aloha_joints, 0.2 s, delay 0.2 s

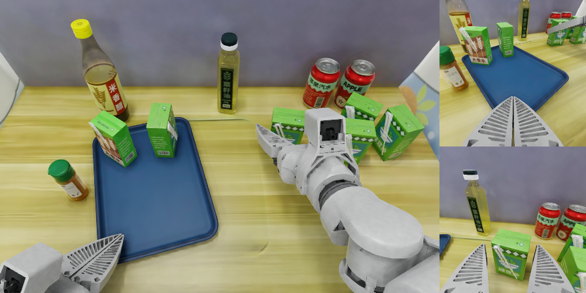R joints -77 6 -26 -121 2 -55 -22, 600 -9 69, 87 11 -48, 12 -99 0, 102. L joints 122 23 -31 -139 -19 37 -31, 381 301 19, 73 -32 -60, -40 -91 -1, 0. Camera 208 121 556, 58 0 -82, 1 -100 0
[2.130, 0.399, -0.537, -2.426, -0.333, 0.639, -0.545, 0.00, -1.338, 0.107, -0.452, -2.118, 0.034, -0.963, -0.379, 0.85]

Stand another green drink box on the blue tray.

[2.130, 0.401, -0.537, -2.426, -0.334, 0.650, -0.544, 0.00, -1.333, 0.109, -0.451, -2.121, 0.036, -0.974, -0.378, 0.73]
